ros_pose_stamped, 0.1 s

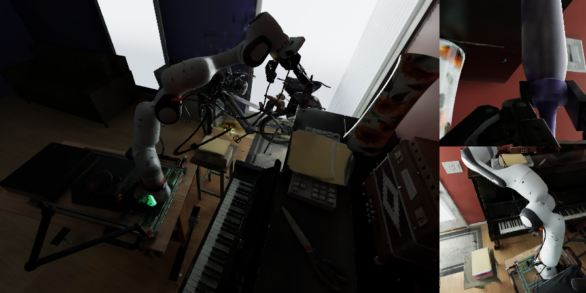R 298 -708 714, 9 -73 -67, 99 12 1, 32. Camera -556 -518 1102, 69 17 -70, 23 -97 0
pose: {position: {x: 0.2983, y: -0.7077, z: 0.7143}, orientation: {x: 0.610, y: 0.682, z: -0.266, w: 0.304}}
gripper: {position: 0.0318}

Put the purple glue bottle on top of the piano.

pose: {position: {x: 0.2721, y: -0.7367, z: 0.7163}, orientation: {x: 0.595, y: 0.692, z: -0.267, w: 0.310}}
gripper: {position: 0.0220}
